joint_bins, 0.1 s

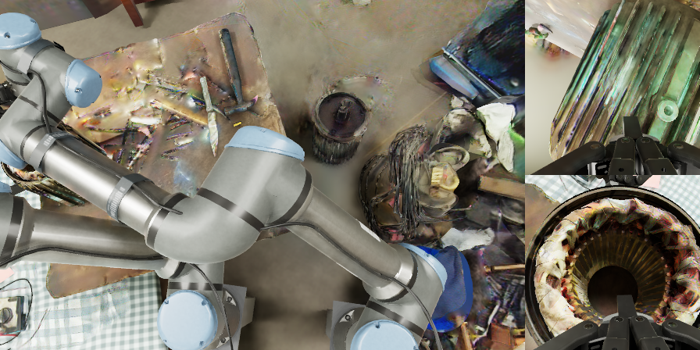R joints -22 -143 -37 -80 116 -74, 346 612 204, -34 31 -89, 61 79 5, 0. L joints 6 -132 -73 -133 55 -41, 235 698 140, 66 -69 -31, 55 72 -43, 0. Camera 81 -15 975, 29 12 -95, 14 -99 -8

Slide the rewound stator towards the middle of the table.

128 128 128 128 128 127 0 128 128 128 128 128 128 0
